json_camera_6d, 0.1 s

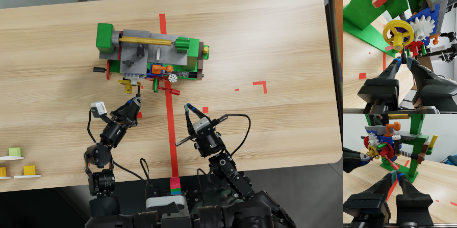R 46 -23 1301, -49 -83 27, 87 -49 5, 0. L -100 -41 1318, 52 -79 31, 49 -2 -87, 13. Camera 1470, 0 -8 -100
{"right": {"position": [0.046, -0.023, 1.301], "rotation": [-0.090, -0.257, -0.962, 0.870, -0.491, 0.050], "gripper": 0.000}, "left": {"position": [-0.100, -0.041, 1.318], "rotation": [-0.695, -0.610, -0.380, 0.493, -0.020, -0.870], "gripper": 0.013}}

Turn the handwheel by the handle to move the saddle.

{"right": {"position": [0.045, -0.023, 1.301], "rotation": [-0.090, -0.257, -0.962, 0.870, -0.491, 0.050], "gripper": 0.000}, "left": {"position": [-0.101, -0.040, 1.331], "rotation": [-0.704, -0.606, -0.370, 0.494, -0.044, -0.869], "gripper": 0.000}}
